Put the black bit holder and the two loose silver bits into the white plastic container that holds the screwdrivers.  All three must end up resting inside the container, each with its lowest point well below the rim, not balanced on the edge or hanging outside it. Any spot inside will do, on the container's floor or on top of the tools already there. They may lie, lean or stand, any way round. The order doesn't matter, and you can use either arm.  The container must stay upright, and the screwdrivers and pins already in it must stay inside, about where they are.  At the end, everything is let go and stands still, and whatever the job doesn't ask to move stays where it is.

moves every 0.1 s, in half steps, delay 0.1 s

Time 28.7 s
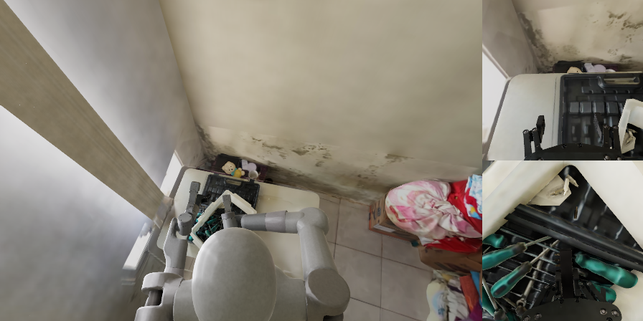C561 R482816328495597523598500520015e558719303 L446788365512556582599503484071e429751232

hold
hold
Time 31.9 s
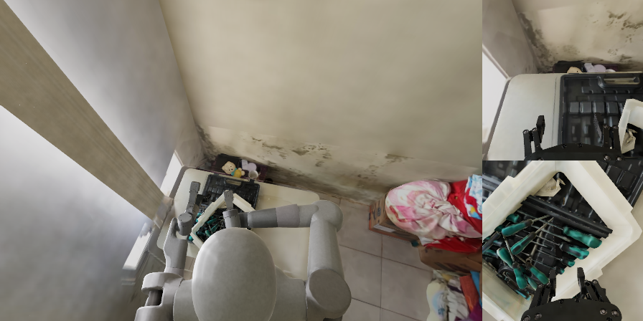C561 R486788322495597523598500521031e568709307 L446788365512556582599503484071e429751232

done
